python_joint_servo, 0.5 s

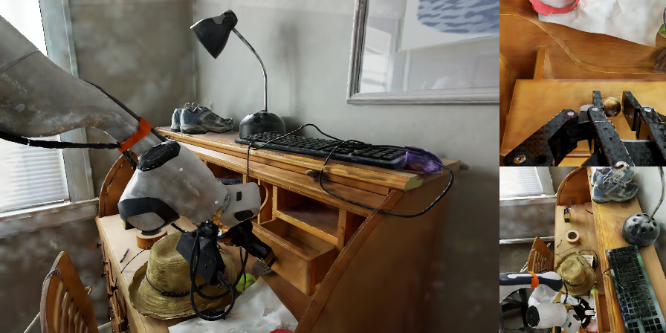R joints -47 31 25 -110 33 181 -50, 678 -354 196, 63 -16 -76, 26 97 1, 22. Camera 246 -654 524, 76 61 -22, 63 -78 0
arm.servo_j([-0.828, 0.534, 0.429, -1.924, 0.572, 3.163, -0.866])
arm.gripper.move(0.022)

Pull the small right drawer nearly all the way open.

arm.servo_j([-0.845, 0.492, 0.440, -1.985, 0.578, 3.170, -0.873])
arm.gripper.move(0.010)
